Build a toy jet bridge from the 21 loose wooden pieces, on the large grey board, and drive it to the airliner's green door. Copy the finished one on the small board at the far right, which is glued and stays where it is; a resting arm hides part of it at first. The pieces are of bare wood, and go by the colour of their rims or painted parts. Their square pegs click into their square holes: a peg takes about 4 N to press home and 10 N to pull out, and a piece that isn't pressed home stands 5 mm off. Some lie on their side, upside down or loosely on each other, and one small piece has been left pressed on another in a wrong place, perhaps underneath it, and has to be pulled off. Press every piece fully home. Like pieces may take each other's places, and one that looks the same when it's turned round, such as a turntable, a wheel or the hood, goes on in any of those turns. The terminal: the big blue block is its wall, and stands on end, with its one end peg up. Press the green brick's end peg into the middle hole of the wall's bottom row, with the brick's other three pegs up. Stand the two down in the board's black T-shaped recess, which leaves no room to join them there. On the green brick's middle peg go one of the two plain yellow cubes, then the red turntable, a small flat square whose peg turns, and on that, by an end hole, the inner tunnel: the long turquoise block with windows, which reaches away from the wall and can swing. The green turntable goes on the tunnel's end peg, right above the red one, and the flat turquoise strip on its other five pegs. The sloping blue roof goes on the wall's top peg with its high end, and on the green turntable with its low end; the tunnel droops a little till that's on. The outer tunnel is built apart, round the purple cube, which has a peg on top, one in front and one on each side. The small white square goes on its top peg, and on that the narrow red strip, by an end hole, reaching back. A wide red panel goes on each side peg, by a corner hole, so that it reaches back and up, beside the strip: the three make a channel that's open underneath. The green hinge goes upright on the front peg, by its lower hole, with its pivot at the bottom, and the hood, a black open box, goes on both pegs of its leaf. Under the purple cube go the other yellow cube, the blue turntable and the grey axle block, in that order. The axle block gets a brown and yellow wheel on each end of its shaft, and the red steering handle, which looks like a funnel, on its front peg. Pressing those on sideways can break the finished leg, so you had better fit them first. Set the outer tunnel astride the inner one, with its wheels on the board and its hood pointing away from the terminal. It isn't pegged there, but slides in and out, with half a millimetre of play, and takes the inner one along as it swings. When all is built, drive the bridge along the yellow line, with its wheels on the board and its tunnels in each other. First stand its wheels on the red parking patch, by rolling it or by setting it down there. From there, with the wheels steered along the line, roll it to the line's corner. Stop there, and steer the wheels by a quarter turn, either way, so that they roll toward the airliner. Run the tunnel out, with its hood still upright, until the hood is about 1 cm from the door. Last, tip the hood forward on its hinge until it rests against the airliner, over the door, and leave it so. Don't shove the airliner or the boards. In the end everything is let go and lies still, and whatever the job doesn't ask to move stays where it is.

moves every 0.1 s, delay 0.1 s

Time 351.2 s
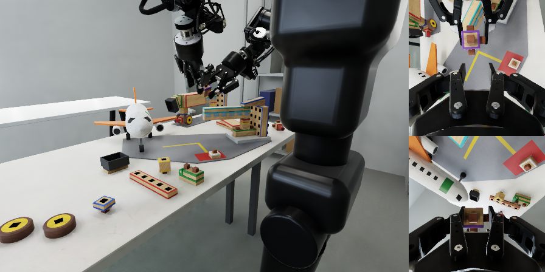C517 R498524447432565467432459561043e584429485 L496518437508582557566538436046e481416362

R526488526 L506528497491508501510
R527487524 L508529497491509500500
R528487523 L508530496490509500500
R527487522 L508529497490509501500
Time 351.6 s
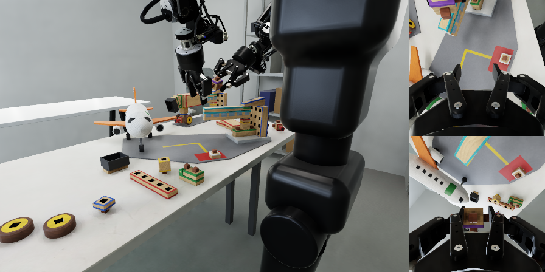C517 R509520456432565467431460561043e597425487 L499529435514588544557529423056e482421370

R525488519499501500490e539499503 L510532496490509501500
R523489516498501501490e538502502 L512535495489510500500
R517492512 L510529495491508500500
R508496507 L510529496491508500500e502526517
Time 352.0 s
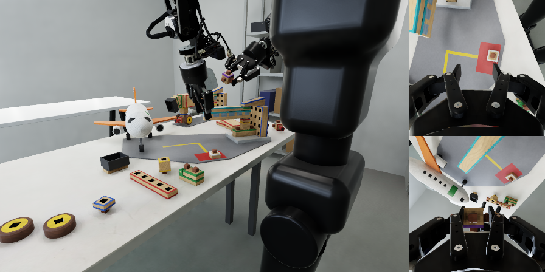C517 R519516462431564466432460562043e609424488 L503541433519594530547519413056e484429379

R502499502 L511530495491508499500e502529517
L513529496492507499500
L508518498495504500500
L505515498496503500500
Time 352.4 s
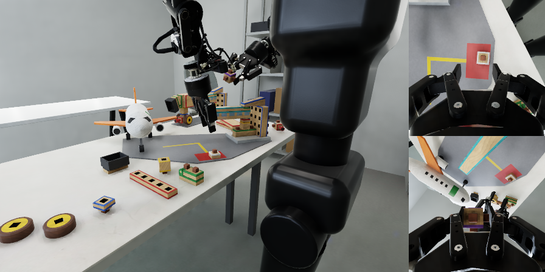C517 R519515462431564466432460562043e611424488 L507551431522596518538509408056e485438385

L503515498496502500500e498518503
L504515497497502500500e497518502
L504512499498501499500
L502510498498501499500
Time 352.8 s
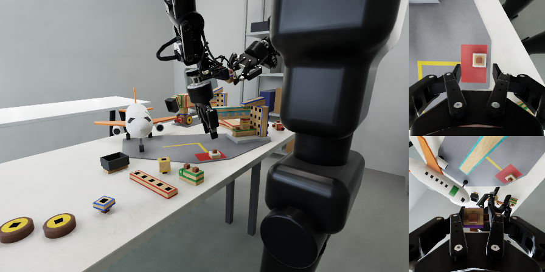C517 R519516462431564466432460562043e611424488 L509555430522597514535505407056e485443387

L502509499498501500500
L502509498498501500500
L502508499498502500500
L502508498
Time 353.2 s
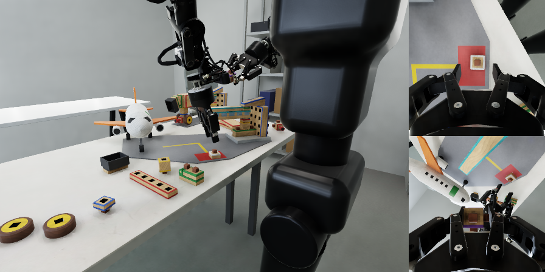C517 R519516462431564466432460562043e611424488 L509558429523597511533502406056e486446388

L501506499e497509498
L500503499e496507497
hold
hold
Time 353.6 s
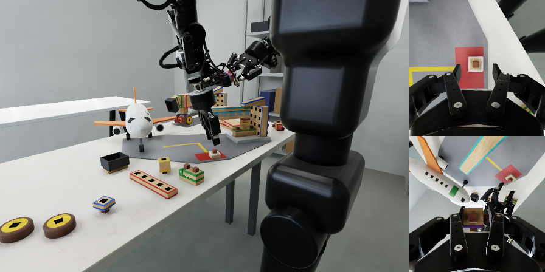C517 R519516462431564466432460562043e611424488 L510560429523597510532502405056e486449388

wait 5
L500509501
L501516501
L504517500
L504514500
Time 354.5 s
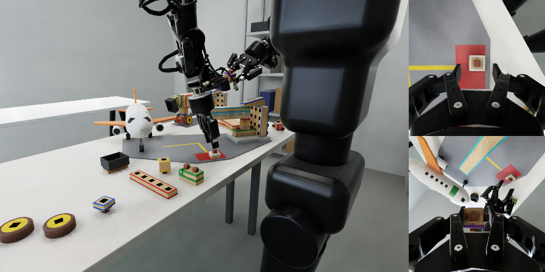C517 R519516462431564466432460562043e611424488 L510564429523597510533502406056e486452388

L503511500
L503510500
L503509500e499513498
L502506500e498511497
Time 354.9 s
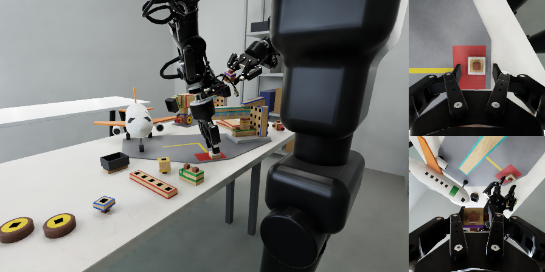C517 R519516462431564466432460562043e611424488 L510568429522597510532502405056e487456389

L503505500
L501506501
L502508501
L502505500499501500460
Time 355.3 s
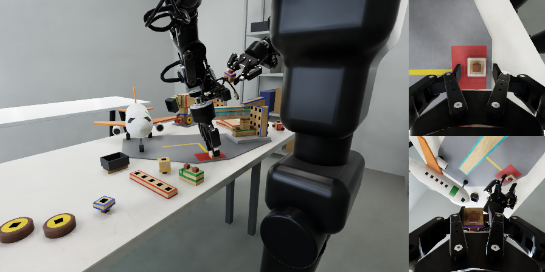C517 R519516462431564466432460562043e611424488 L511571430523597510533502406050e486459388

L502502499499501500460
L501500500500501500460
L501500500500500500470
L501500500500500500470
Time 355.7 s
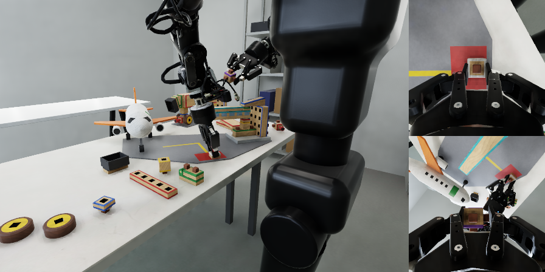C517 R519516462431564466432460562043e611424488 L511571429523597510533501406031e487458389

L501500500500500500470
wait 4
L499486500
L498471499501499500490
L495470502
L488472499504496502490
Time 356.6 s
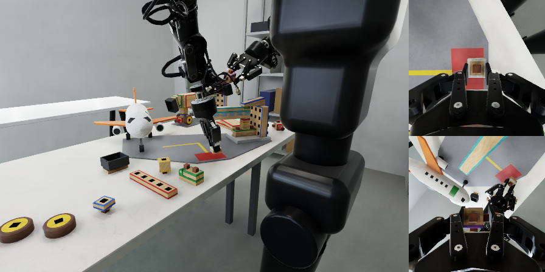C517 R519516462431564466432460562043e611424488 L511563429523597510533502406031e484452386

L483470495506494502490
L478467493507492502490
R493506492500498499490 L479466494508491502490
R486514484500496498490 L481466494509491501490
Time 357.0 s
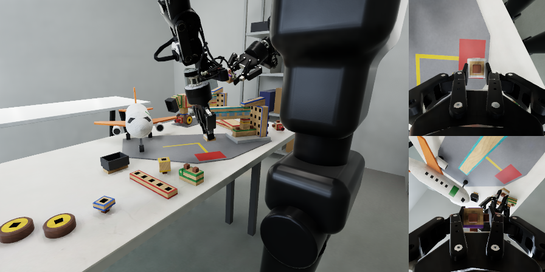C517 R518516461432565466432461562043e608425488 L504552427519596521542511410031e479441378

R482517479500494498490 L482466494509491501490
R482518476499495498490 L483466494509491500490
R480518473497495499490 L486466494510492500490
R480518472496495499490 L487467494510492500490
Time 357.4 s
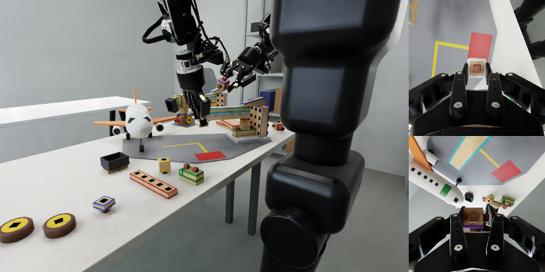C517 R511523453436566460427463558043e596428488 L499539425515593535552522417031e474432365

R487512482498497499490 L492479496506495500490
R487510481497498500490 L492480497506495499490
R481512476494499501490 L493475496509494499490e496494465
R479515470493499501490 L491470495510492499490e497493458
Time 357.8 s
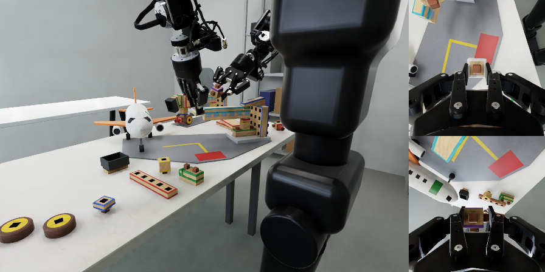C517 R505528444437563455426467558043e587434488 L496530423513588545558530424031e472427354

R487511480496499501490 L494480497507495499490
R487509480494500501490e488521499 L495488500505497499490
R481511476491503501490e486527498 L497492502504498499490
R480513471489503501490 L496492502504497500490
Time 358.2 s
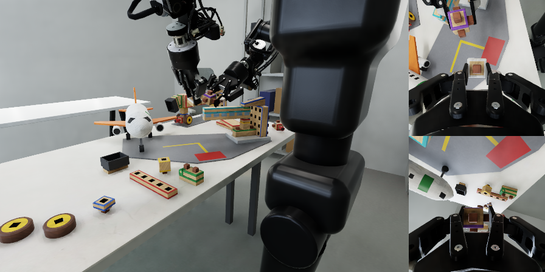C517 R497533434435557450428473563043e579443487 L494524423512584553563535430031e472426345

R488509480493501500490 L498494502503498500490
R489507484494503500490 L499497501
R486506484493504501490 L499498501
R488507482493503500490 L499499501
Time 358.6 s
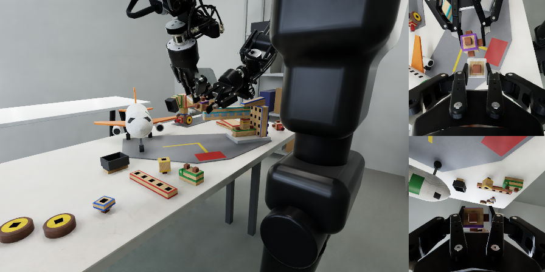C517 R493536428433552448430478568043e575450486 L494523423511584554564536432031e472426343

R490505486494503500490
R491503488495503500490 L499498501
R494502491496502500490
R494500493497501501490
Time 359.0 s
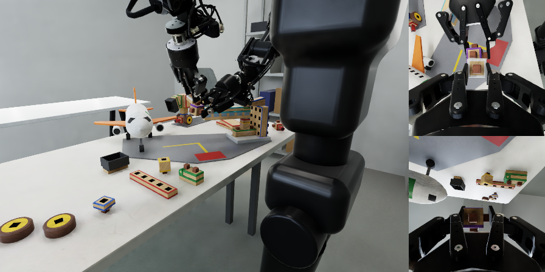C517 R490538424431549447433484572043e572455484 L494522423511583554564536432031e472426343

R494499493497502501490
R494499492497503500490
R495499492496502500490
R495499491496502500490
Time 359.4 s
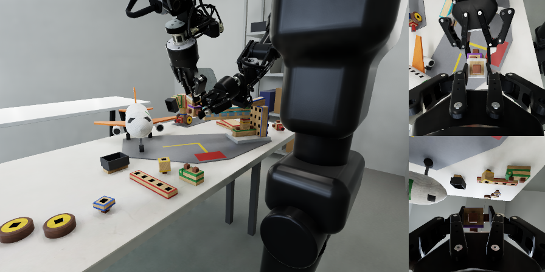C517 R488538422429547448436487575043e572457484 L494522423511583554564536432031e472426343

R496499495
R498498496
R499499498
R499498499
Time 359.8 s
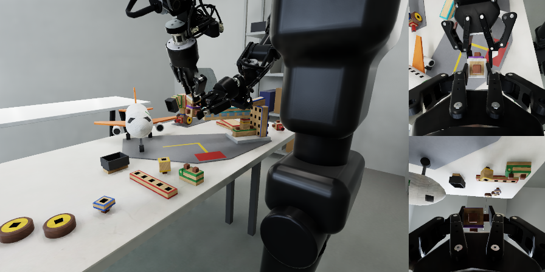C517 R487537420428545448437488577043e571458483 L494522423511583554564536432031e472426343

R499498499
R499499498
R499499499
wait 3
R499499499 L500502501
L499504501
R500498499 L499505502
R500497499 L500505501
R500497498 L501502502
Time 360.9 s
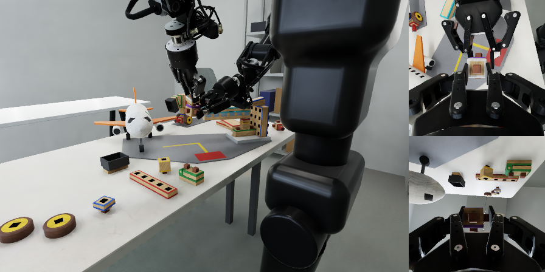C517 R487537420428545447436488576043e571458483 L493523424511583555564536432031e471426344

R499498498 L501501503
R499499496 L501500504
R499500495 L501499504
R501500496504499500490 L501500503497500500490
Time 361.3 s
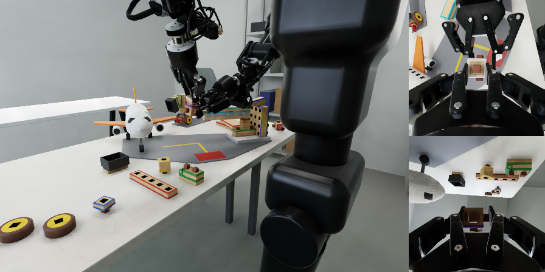C517 R486537420428546449437487577043e570457483 L493524425511584553564535432031e472426346

R501499498507499499490 L502500503494500500490
R501498498508499499490 L502500504493500501490
R501497499507500500490 L502500504493500501490
R502497498507500500490 L502500503493500501490
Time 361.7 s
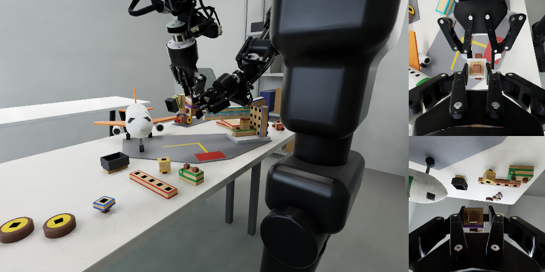C517 R486537421428552454438480576043e569454482 L493524425510589545565529430031e473425350

R502498499507500500490 L502500503493500501490
R501498499504499500490 L501500501496500501490
R501498499 L501500500
R501498499
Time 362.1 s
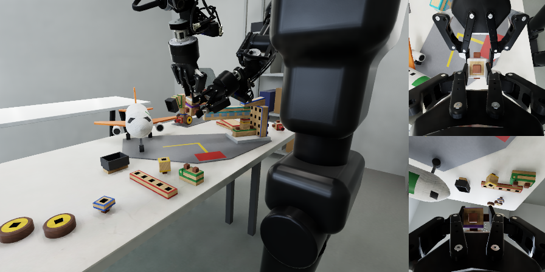C517 R487537422428555458438476574043e568452481 L493524425509591540565525428031e474423354

hold
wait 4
R500498498 L500501499
R499497497 L500502499
R498495497 L500503499499500500490
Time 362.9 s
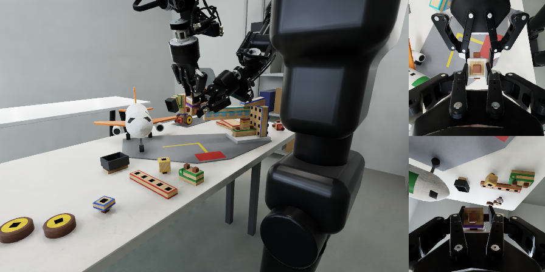C517 R487536421428555457437476574043e568451481 L494524425508591540565526428031e474423354

R498494497500499500490 L500504499498501501490
R498494497500498502490 L500503498498501500490
R497494496500498503490 L500502498499501499490
R496494496498500503490 L499502498500499499490
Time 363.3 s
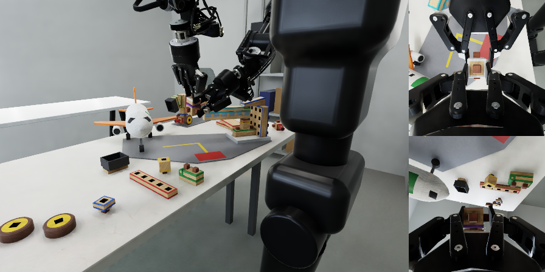C517 R487536422429556457436475573043e568451481 L494524425509592539564525427031e474424354

R496494496497502503490 L499503498501497499490
R498496497 L500502498
R498496496498501500490 L500502498500499501490
R497495497499500500490 L500502499
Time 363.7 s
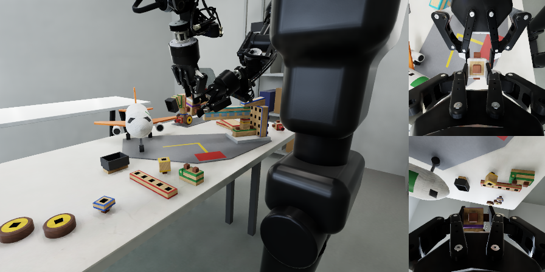C517 R487536421428555458438476575043e568451481 L494525425509591541565526429031e474424354

R497495498500499501490 L500501499499501500490
R497495498
R497496498
R498496498 L500502499
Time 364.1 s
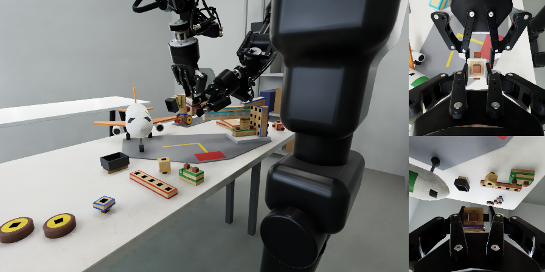C517 R487536421428555458438476574043e568451481 L494525425509591540565526428031e474424354

R498497498 L500502498
R498497498 L500502498
R498497498 L500502498
R498497498 L500502498
R499497498 L501502498
R499497498 L501502498
R499497498 L501502498
R499497498 L501502498
R499497497 L501502498
R499497497 L501502498
R500500499 L501501499
R501502500500500499490 L501500500
R503505502 L501499501
R503504502
R503504502
